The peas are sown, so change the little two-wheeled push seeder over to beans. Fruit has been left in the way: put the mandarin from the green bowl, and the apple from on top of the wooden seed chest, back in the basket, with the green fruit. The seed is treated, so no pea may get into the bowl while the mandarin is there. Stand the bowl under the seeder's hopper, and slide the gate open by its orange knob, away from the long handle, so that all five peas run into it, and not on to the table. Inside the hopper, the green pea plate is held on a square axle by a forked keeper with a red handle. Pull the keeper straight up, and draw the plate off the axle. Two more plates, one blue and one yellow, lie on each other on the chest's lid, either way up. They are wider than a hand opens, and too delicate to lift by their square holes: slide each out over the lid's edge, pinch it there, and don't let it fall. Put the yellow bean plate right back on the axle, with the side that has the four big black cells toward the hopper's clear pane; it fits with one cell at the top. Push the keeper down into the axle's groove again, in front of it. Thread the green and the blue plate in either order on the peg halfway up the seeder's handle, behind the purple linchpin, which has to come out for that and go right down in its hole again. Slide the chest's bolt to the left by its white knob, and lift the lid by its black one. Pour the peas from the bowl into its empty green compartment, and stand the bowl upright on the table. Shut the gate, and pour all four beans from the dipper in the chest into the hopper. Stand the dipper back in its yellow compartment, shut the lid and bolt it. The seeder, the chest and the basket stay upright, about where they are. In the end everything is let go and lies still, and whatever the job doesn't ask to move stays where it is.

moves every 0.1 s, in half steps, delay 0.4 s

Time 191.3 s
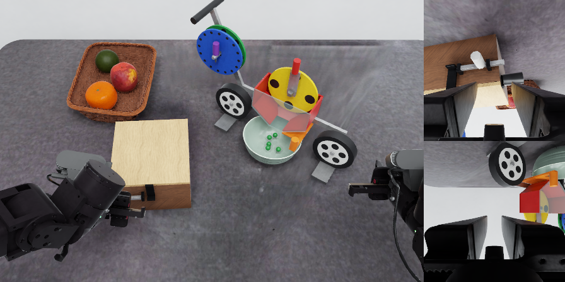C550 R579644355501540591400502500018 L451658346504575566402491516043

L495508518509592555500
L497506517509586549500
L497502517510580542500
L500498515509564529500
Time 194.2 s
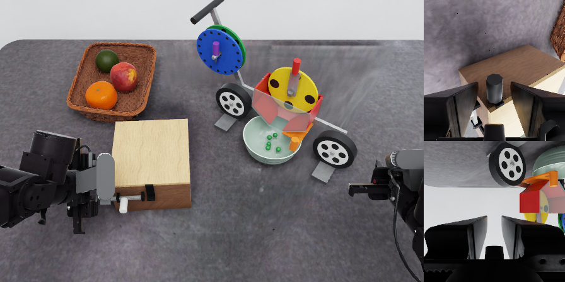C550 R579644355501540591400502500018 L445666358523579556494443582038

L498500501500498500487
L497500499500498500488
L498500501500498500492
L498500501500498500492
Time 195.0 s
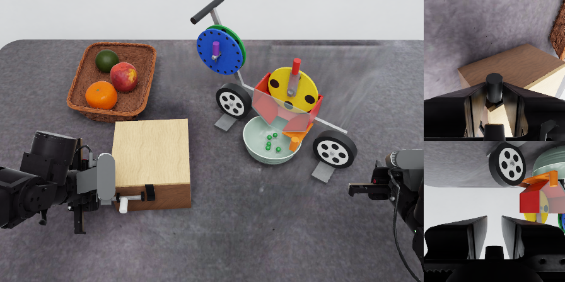C550 R579644355501540591400502500018 L445666358523579557494443582019

L496406535510500502490
L494406546510500502490
L493416558510500502490
L493420569512500501490
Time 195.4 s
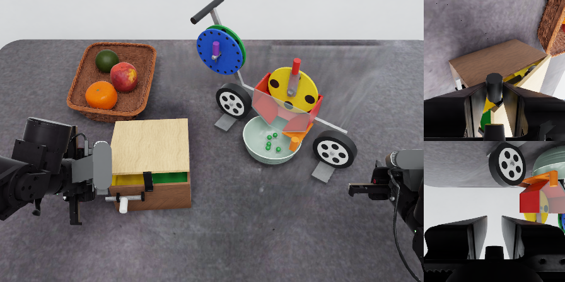C550 R579644355501540591400502500018 L445656359523578559494441581019

L493432578512500501490
L493442582512500501490
L492456589512500501490
L490464596510500502490
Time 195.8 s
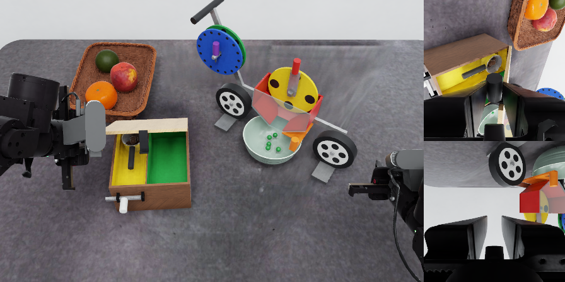C550 R579644355501540591400502500018 L444638368523574563494437577019

L492476589509500500490
L491488578509500500490
L494496560507500501490
L494500546
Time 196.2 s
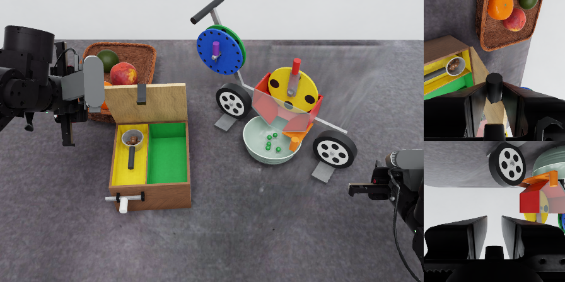C550 R579644355501540591400502500018 L443628384522570568494431573019

L495502537
L495504537503500501490
L495504524503500501526
L496502511503500501526
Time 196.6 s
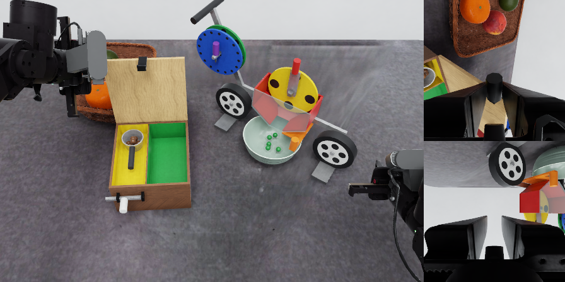C550 R579644355501540591400502500018 L442625398522567571495428569019

L497500503502500499518
hold
hold
hold
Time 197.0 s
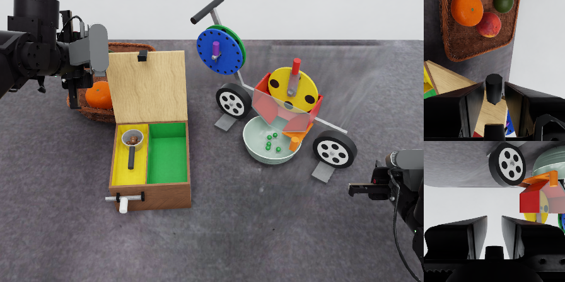C550 R579644355501540591400502500018 L442626403522566572494427568033

hold
hold
hold
hold
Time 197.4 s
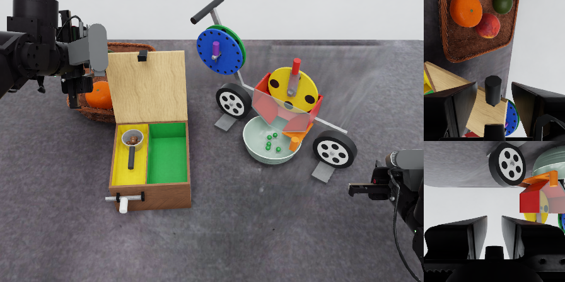C550 R579644355501540591400502500018 L441626403521566572494427568043

hold
R480508509495494494509 L497486484
R460518518491490484509 L492472467
R426526535488488477505 L480466450
R405526547487490475500 L470472443
R388526554487494480500 L451490434
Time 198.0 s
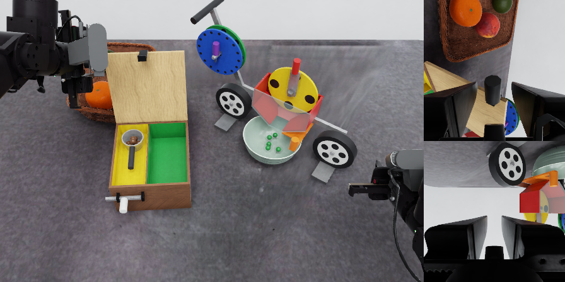C550 R579644356500541591400502499020 L441625403522565572494427568043

R386526558489498485500 L436500426
R385530562489498490500 L444504439
R386532564488498492500 L463504455
R389540565487498495500 L485504476
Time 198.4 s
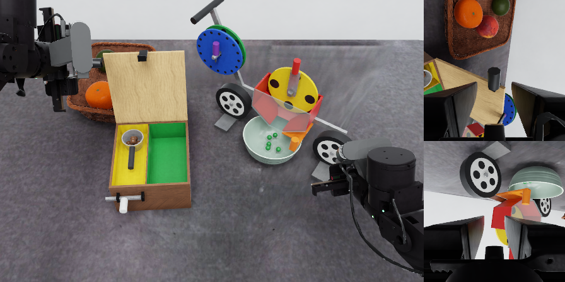C550 R562650362496551586402515487027 L437619394522564573494426567043

R393548565484496494500 L497504488
R419554558483496492500 L503502497
R440558551481494491500
R469552538483496492500
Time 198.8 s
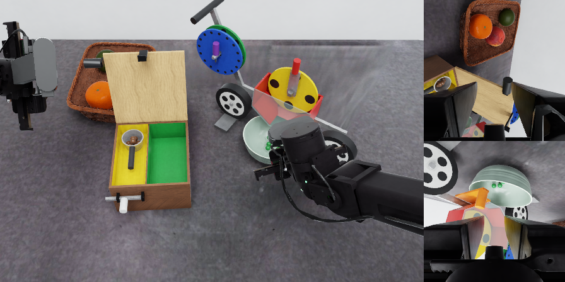C550 R538657374497560580404522480027 L427619384521565573493426567043

R485546526486496493500
R499528513491498495500
R502516504494498496500
R502508499
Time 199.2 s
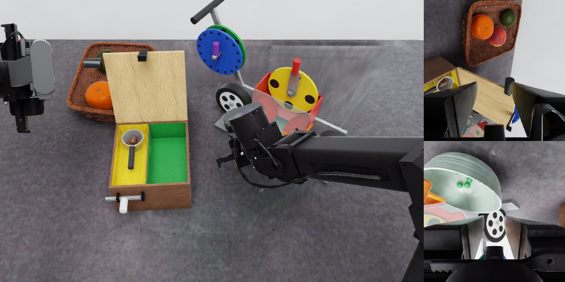C550 R522666386497567574406523474027 L427619384522565573494426567043

R501508497
R501510497
R502508499
R502506499
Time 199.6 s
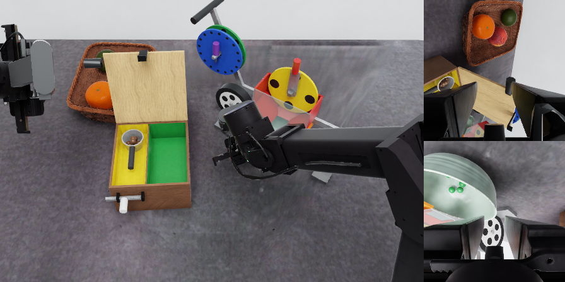C550 R522669389497571571407524472027 L427620383522565572494427568043

hold
hold
R500512511
R500520520
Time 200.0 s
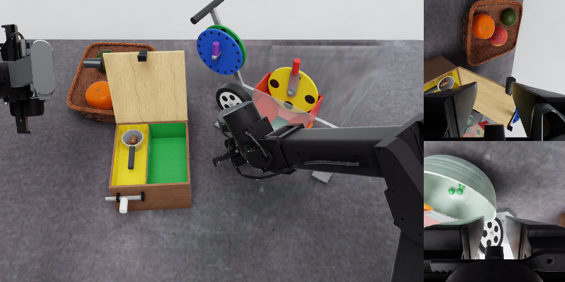C550 R522670388498571570407524472027 L427620383522565572494427568043

R498516516
R498510516
R497510517
R497512517
R499508512
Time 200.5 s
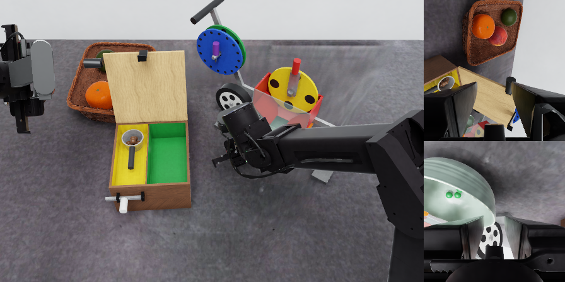C550 R522673390498572569407525472027 L427620383522565572494427568043

R499506512
R499506512
R497508512
R497508512
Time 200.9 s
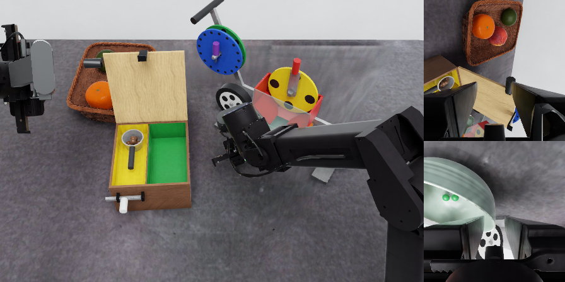C550 R522675392498572569407525472027 L427620383522565572494427568043

R498506510503500501473
R500502504503500501472
R499498503503500501486
R500498500503500501494
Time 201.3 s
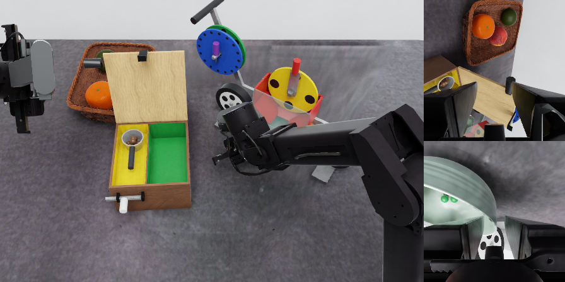C550 R522677394498572569407525472027 L427620383522565572494427568043

R501498502501500502494
R500500500500500500494
hold
hold
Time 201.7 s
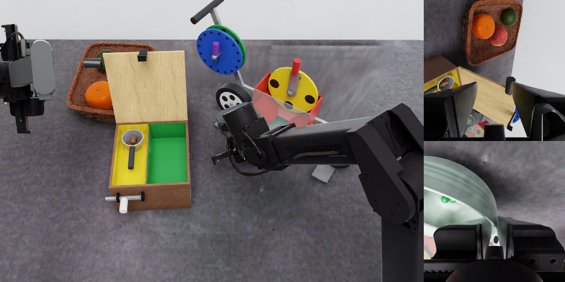C550 R521678395498572570407525472006 L427620383522565572494427568043

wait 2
R496494491500496500494
R491488484500494500494
R483490472500490500494
R481494467502486499494
R479496463502484499494
R478494466503484501494
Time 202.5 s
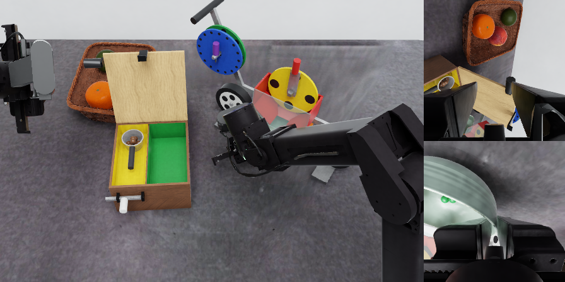C550 R521677394497572570408524471006 L427620383522565572494427568043

R474492461503484503494
R472494458503482501494
R470494452503480501494
R470492452503478501494
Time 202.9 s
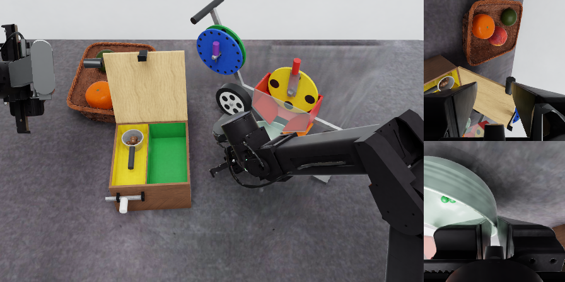C550 R518677387491572568411525462006 L427620383522565572494427568043

R468492448503478503494
R467494447503478503494
R463494446503484501494
R461492447503492501494
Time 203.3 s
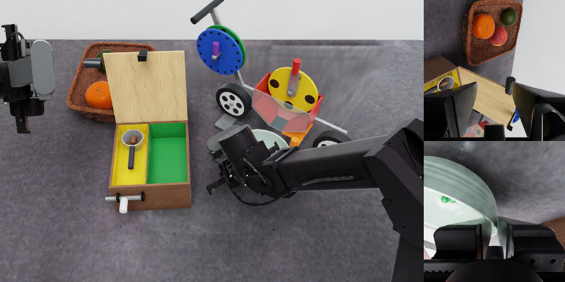C550 R514677378483573567416524452006 L427620383522565572494427568043

R475476463503496503494
R490464478502500505494
R499450492501498508494
R498444495498496510494
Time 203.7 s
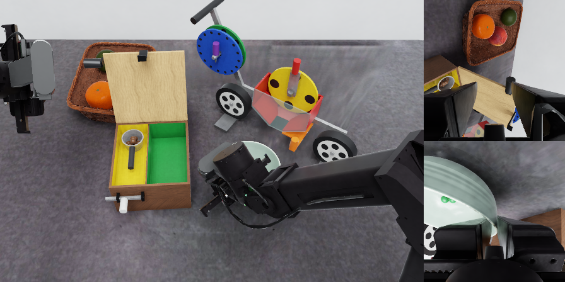C550 R507677367474572564423524441006 L427620383522565572494427568043

R484422489494488516494
R474404485489484520494
R458400479486478522494
R447408473482476523494
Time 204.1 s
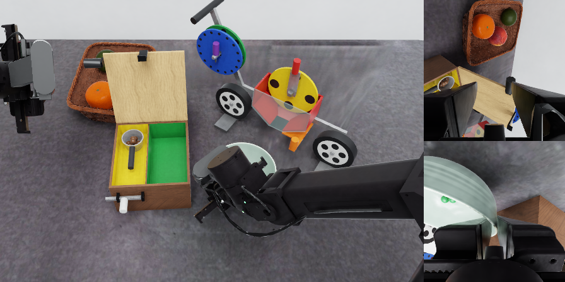C550 R504671363470571563424522439006 L427620383522565572494427568043

R433422468477474523494
R426428467477472523494
R417440467476472526494
R412448465475470528494
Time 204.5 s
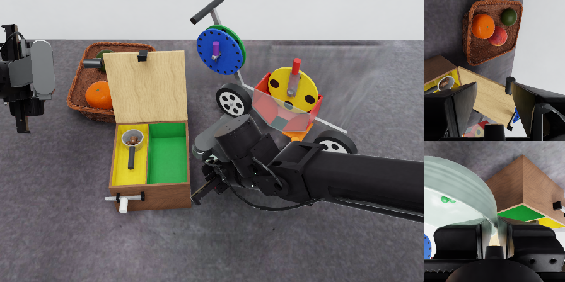C550 R498653361454570554429507430006 L427620383522565572494427568043

R406460465474468531494
R403464464475466533494
R407478467481464535494
R413488471486464537494
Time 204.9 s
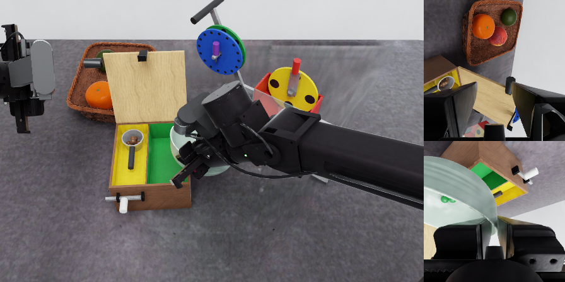C550 R484640356435568535442486419006 L427620383522565572494427568043

R439500481493474529494
R462508488499482522494
R480502496502490514494
R490496498501494508494
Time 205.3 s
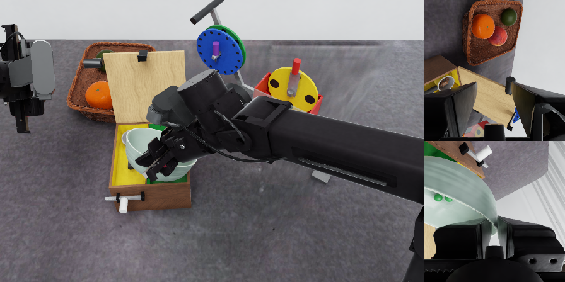C550 R467637350418557510465464414006 L427620383522565572494427568043

R496490500
R496492500
R496492500
R496492500
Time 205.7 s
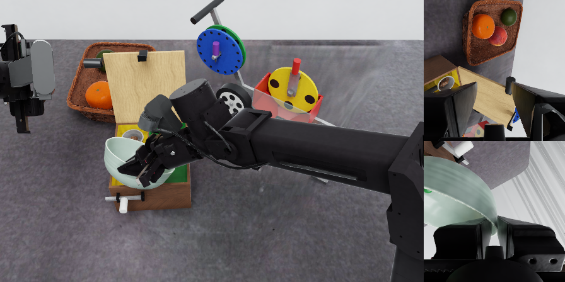C550 R461640349412548500477459412006 L427620383522565572494427568043

R498492501
R498496501
hold
hold
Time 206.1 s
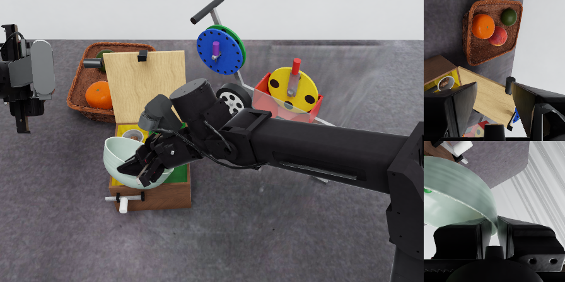C550 R460639348412547499478458412006 L427620383522565572494427568043

hold
hold
R501490508485506507494
R502480519471510513494
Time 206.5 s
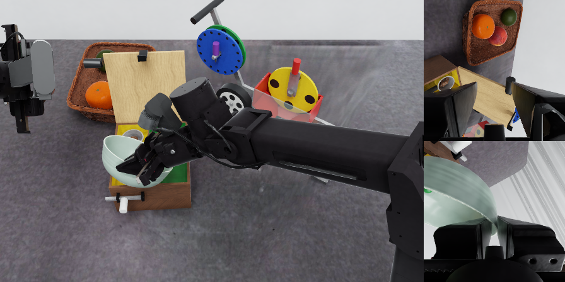C550 R460639349412547499479459411006 L427620383522565572494427568043

R508472538453518521494
R514468551439526525494
R518472549439526525494
R517478543444522523494
R517482538449516518494
R520482539451516518494
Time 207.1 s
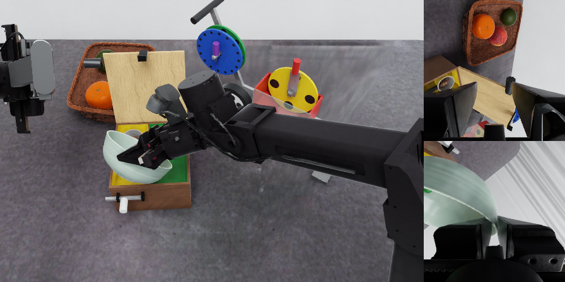C550 R461635353407538498477440423006 L427620383522565572494427568043

R522484540450514516494
R523486542448512517494
R525492541448510517494
R527494541448510517494
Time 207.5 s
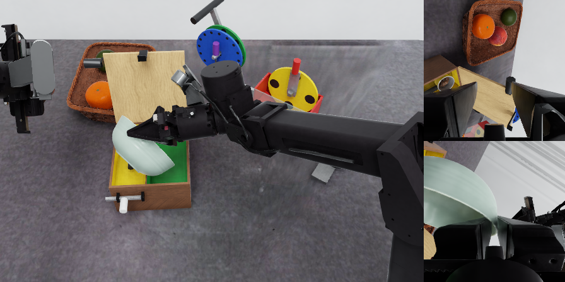C550 R464631362403524501478416450006 L427620383522565572494427568043

R526498539448508517494
R526502539448506517494
R528508538448502517494
R530510537448500517494
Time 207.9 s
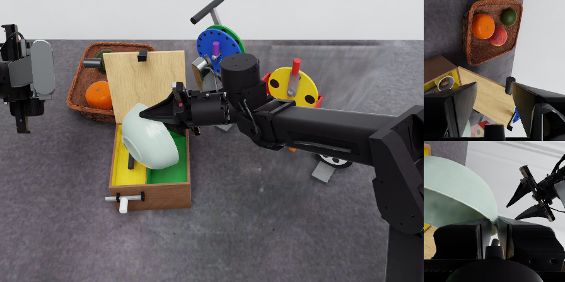C550 R469628370401514503485403480006 L427620383522565572494427568043

R528514533446498517494
R527514532446496517494
R526516528451494518494
R523518527455494516494
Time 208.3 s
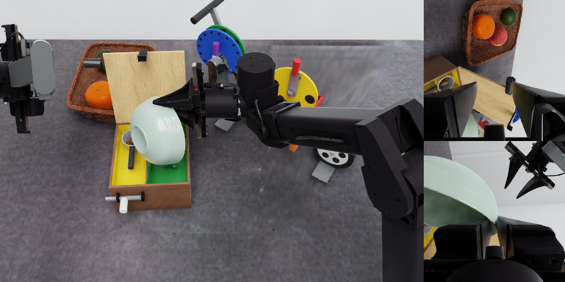C550 R474629378400505504496401510006 L427620383522565572494427568043

R518514520463494514494
R514512516468494512494
R509506509479496507494
R504502505488498503494
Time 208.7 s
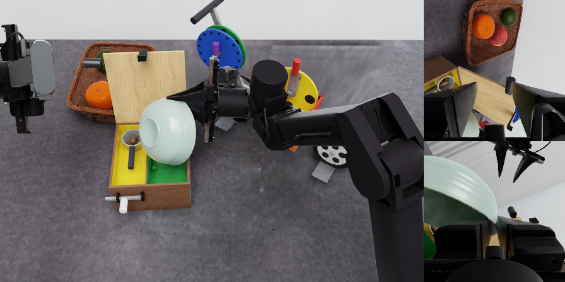C550 R479633384400494501506408540006 L427620383522565572494427568043

R501500502494500501494
R499504503
R500506504495502498494
R500506504495502498494
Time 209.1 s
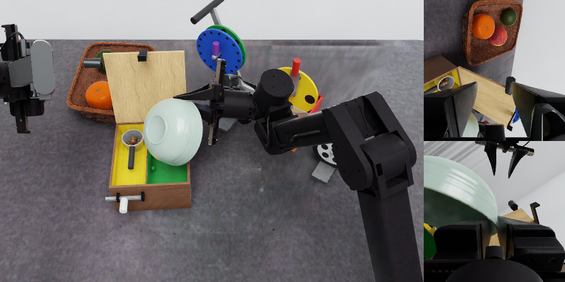C550 R481634386401488499510416553006 L427620383522565572494427568043

R500506504
hold
hold
hold
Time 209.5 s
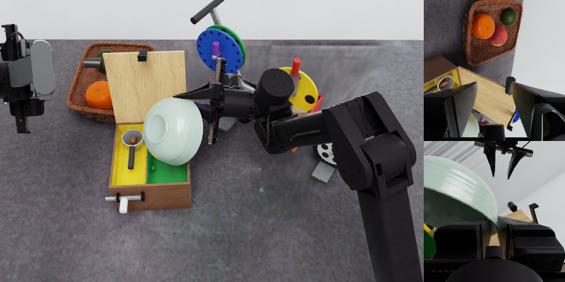C550 R481634386401488498509416554006 L427620383522565572494427568043

hold
hold
hold
hold
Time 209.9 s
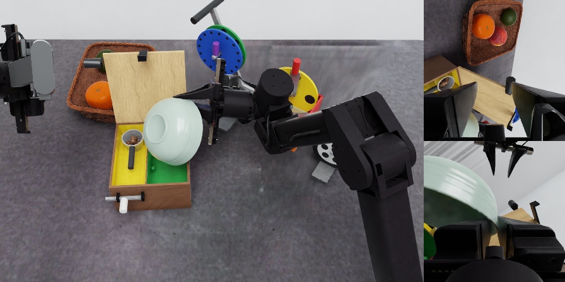C550 R481634386401488499509417555006 L427620383522565572494427568043

hold
R491490491515504493494
R484480479531508486494
R467468460558510478494
R454466446577508472494
R456480445575504473494
R462492449568500476494
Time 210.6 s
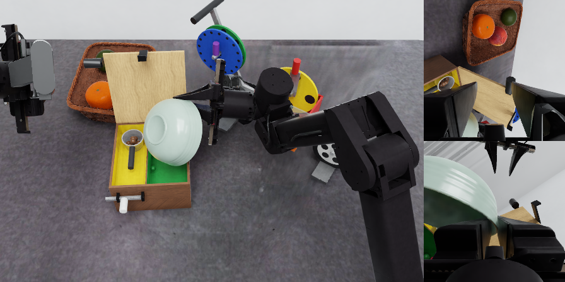C550 R481634386400491501508415551006 L427620383522565572494427568043

R489494461557502477494
R511484466552504475494
R539484461559504465494
R557492455567506455494
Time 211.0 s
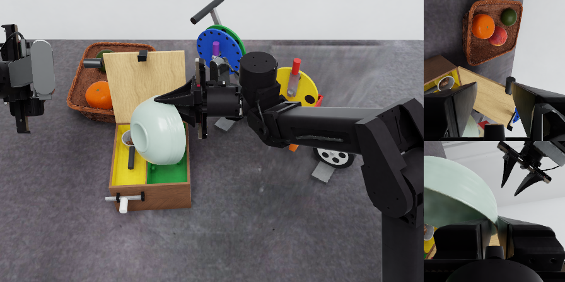C550 R473628376400505504495401512006 L427620383522565572494427568043

R563520445570502445494
R567540444572498440494
R567564448567492439494
R568572450565488440494
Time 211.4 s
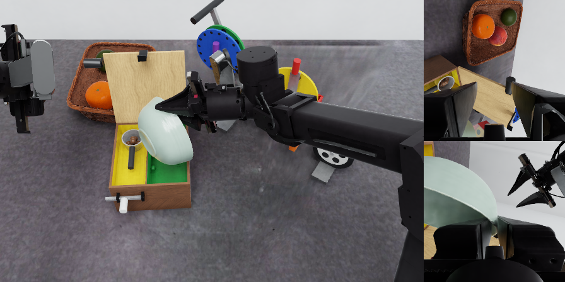C550 R477625370403522512475406478006 L427620383522565572494427568043

R562580453560486443494
R560582453556484444494
R559584456551484447494
R559586456548484450494
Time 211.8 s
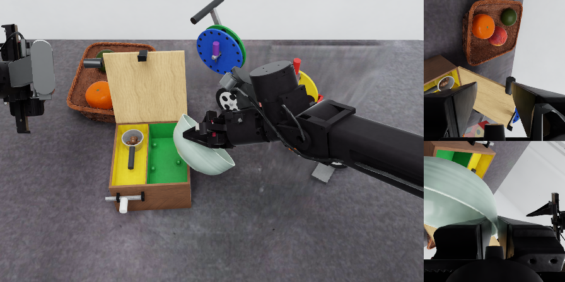C550 R490633359417549526446438444006 L427620383522565572494427568043

R557586457544482452494
R556582458541484455494
R544570465536486464494
R536560473529490472494
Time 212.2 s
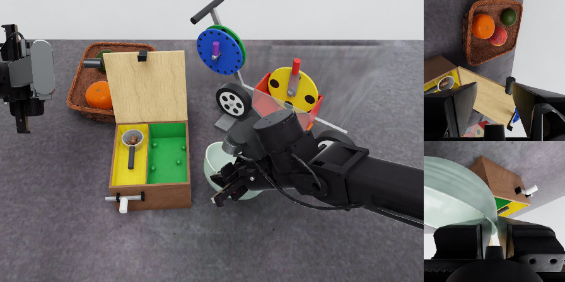C550 R503651349436567538437482425006 L427620383522565572494427568043

R517548488520494487494
R504544498512498497494
R494530505508498503494
R489518505504498505494
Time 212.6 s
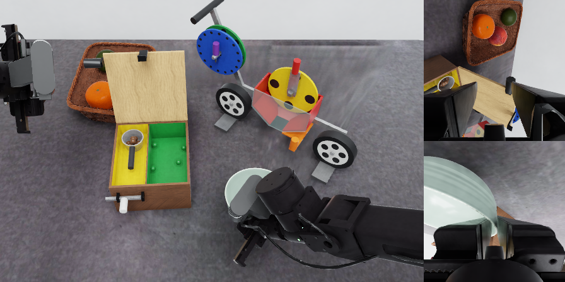C550 R514669339453574547445517418006 L427620383522565572494427568043

R489502505502500505494
R492498501
R497498497
R497498497
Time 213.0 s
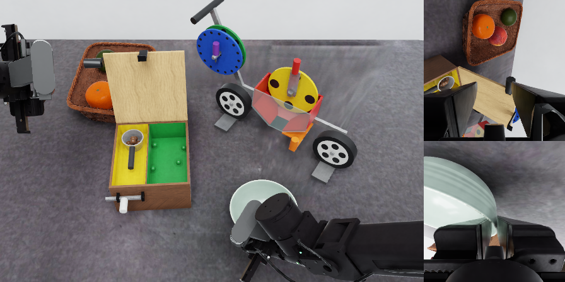C550 R517678338456574551448525418006 L427620383522565572494427568043

R497498497
R497500497
R497500497
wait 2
R499500498501498502522
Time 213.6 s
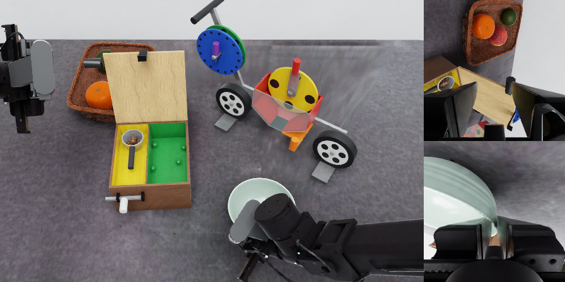C550 R516678339456573552448526419006 L427620383522565572494427568043

R499500498501498502522
R497500499500498500516
R499496503
R499496503
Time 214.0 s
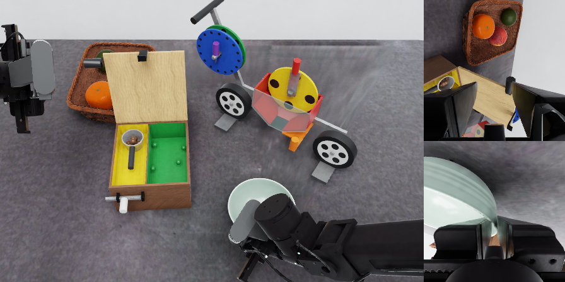C550 R516678339455573552447525419009 L427620383522565572494427568043

hold
hold
R511484491
R521468478
